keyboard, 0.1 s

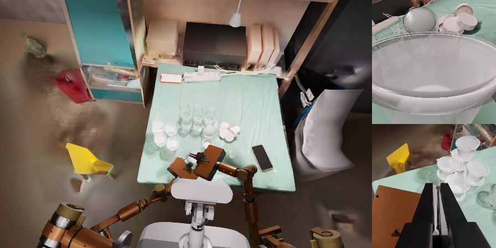R 50 1170 385, -74 49 46, 51 -4 86, 0. L 67 1340 424, 56 23 80, 75 28 -61, 63. Camera 1441, 2 90 43, 100 -2 0

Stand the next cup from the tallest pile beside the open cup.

L> d16 f1 s10 i1 j1 x7
